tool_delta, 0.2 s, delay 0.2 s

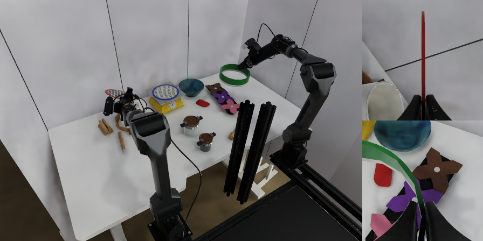R 291 616 1110, -59 71 39, 56 0 83, 6. L -252 662 902, -34 27 90, 27 -89 38, 3. Camera 848, 0 66 75, 100 0 0

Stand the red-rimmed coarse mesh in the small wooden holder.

R500500500500500500494 L531504495520499535497
